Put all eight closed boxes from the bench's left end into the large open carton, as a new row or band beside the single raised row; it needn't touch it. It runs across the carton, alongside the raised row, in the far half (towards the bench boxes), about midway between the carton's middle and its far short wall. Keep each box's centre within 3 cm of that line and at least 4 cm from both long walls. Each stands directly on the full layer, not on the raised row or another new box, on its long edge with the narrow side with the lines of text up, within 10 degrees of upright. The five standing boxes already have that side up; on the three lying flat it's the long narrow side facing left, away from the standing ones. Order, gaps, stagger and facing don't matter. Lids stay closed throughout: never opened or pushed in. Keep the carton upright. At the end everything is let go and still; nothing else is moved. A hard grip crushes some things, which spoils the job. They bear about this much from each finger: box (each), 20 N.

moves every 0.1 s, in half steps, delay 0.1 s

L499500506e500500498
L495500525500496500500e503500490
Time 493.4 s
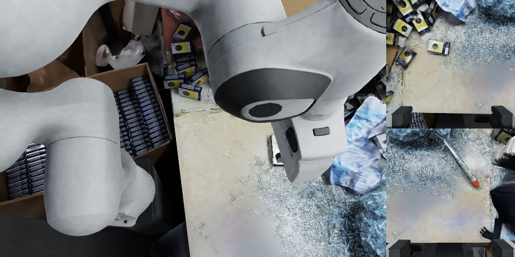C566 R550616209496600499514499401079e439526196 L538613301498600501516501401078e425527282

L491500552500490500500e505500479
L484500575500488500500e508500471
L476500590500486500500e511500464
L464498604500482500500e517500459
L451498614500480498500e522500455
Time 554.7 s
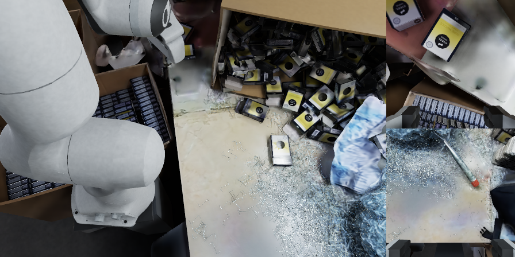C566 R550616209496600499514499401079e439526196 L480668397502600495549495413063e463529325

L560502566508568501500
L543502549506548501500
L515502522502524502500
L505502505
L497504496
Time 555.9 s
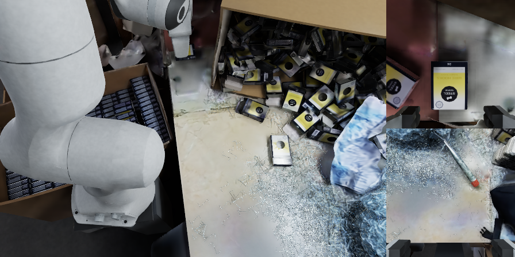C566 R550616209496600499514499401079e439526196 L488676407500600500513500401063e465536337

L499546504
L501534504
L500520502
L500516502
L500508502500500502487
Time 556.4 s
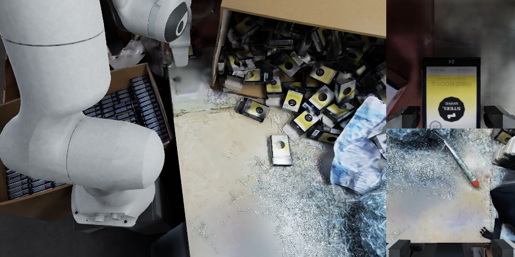C566 R550616209496600499514499401079e439526196 L488684407500600500513500401063e467542343

L500504502500500502487
hold
hold
hold
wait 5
L500470500
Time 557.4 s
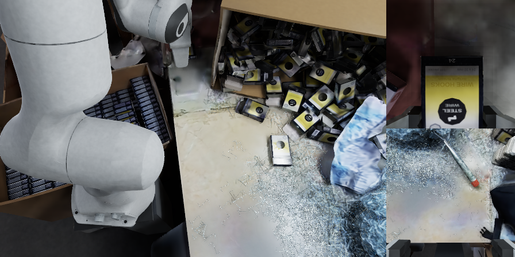C566 R550616209496600499514499401079e439526196 L488685407500600500513500401053e467540342

L500440500
L501412492503500495500
L502408484509500491500
L506450441511494488500
L511486406511490488500
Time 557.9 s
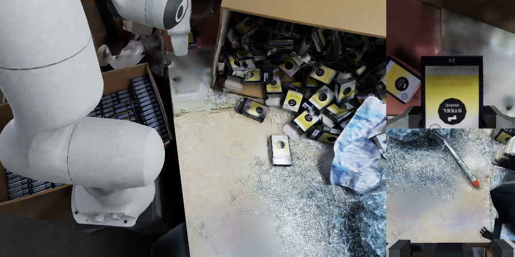C566 R550616209496600499514499401079e439526196 L489666404503600506515505401053e465532331

L518516384509480489500
L515516393507472489500
L514516399499462492500
L514518401495452493500
L513520403492446499500
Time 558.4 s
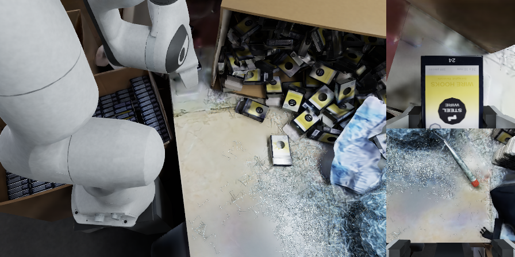C566 R550616209496600499514499401079e439526196 L493672375509599509546504411053e467527321

L513522405488444502500
L516524411487448510500
L509524420486450514500
L504536445489462512500e551516507
L505548463495480505500e542530543
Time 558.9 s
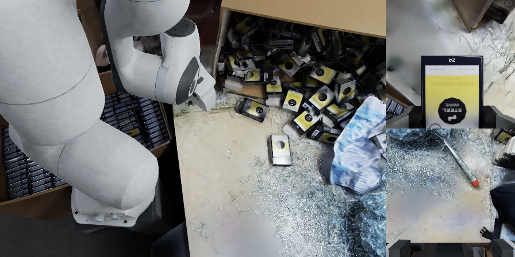C566 R550616209496600499514499401079e439526196 L496678355500600499579500439053e476528319

L495542493502494500500
L495526507
L502506502500500500525
L504500497500500500525
L500500498500500500514
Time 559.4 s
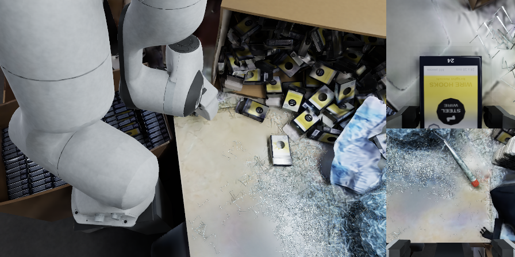C566 R550616209496600499514499401079e439526196 L496685354500600500581500441079e481532325

hold
hold
hold
hold
hold
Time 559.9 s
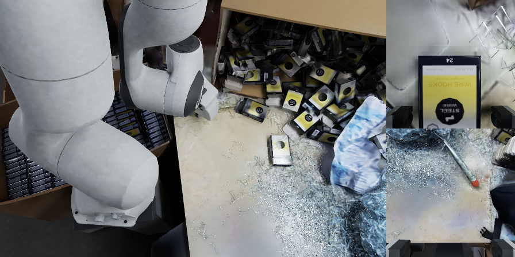C566 R550616209496600499514499401079e439526196 L496685354500600500581500441078e480532324

hold
hold
L498476500
L498452502
L491446507489482493500
L482462513480464487500
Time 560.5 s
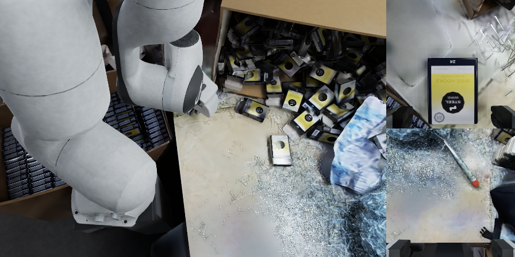C566 R550616209496600499514499401079e439526196 L495677354502600498584497446078e476528319

L464486533471448480500
L467494537466436474500
L482500531460436477500
L484506527457438482500
L493512519452442489500
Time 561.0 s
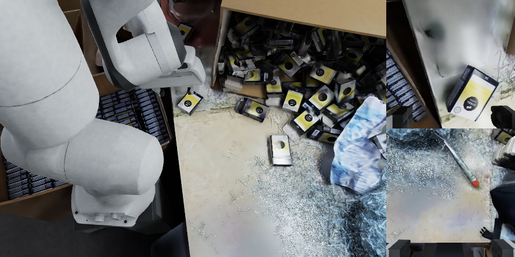C566 R550616209496600499514499401079e439526196 L487676361528592474596472506078e466527321

L502512516450446489500
L510512511449450493500
L510512511447450493500
L509514509447450493500
L509516509447450493500
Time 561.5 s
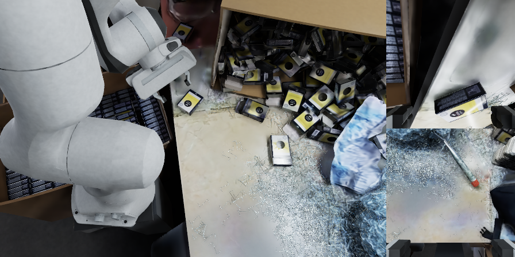C566 R550616209496600499514499401079e439526196 L489679363554571454576484564078e463534335

L507512507457460496500
L507508507465470497500
L505502503482486499500
hold
hold
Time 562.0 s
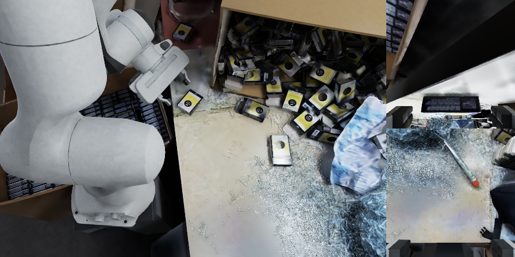C566 R550616209496600499514499401079e439526196 L490681364567557452559500581078e460541343

hold
hold
L505500495
L513504490
L518508485
L522510485
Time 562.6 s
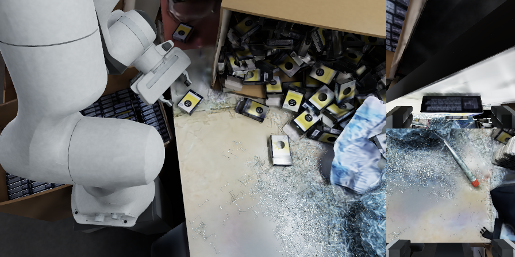C566 R550616209496600499514499401079e439526196 L492682363566557451559501581078e461541343

L522510485
L522510487
L511508492
L504504497
hold
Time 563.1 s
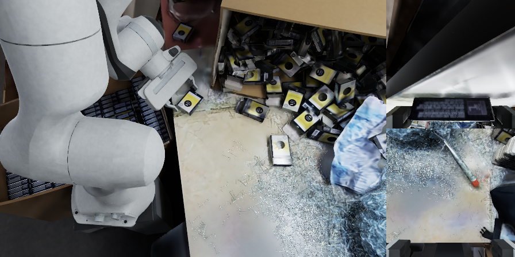C566 R550616209496600499514499401079e439526196 L496683360566557451559501581078e463541344

hold
hold
L500500500502500500491
L500500500500500500491
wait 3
L500472500497496505500
L500444500493494507500
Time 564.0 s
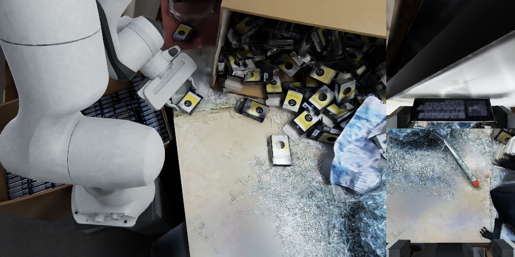C566 R550616209496600499514499401079e439526196 L496682360566557452558502582071e462539341

L492428499492490513500
L483438496489484520500
L465464493478472531500
L451478493471464540500
L436492493466458549500
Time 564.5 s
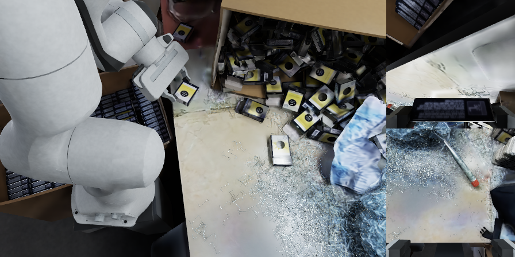C566 R550616209496600499514499401079e439526196 L489669360562565456535528589071e461530328

L432496491461452554500
L432500491461452554500
L432500491459450554500
L434504489459448556500
L437506485461448556500
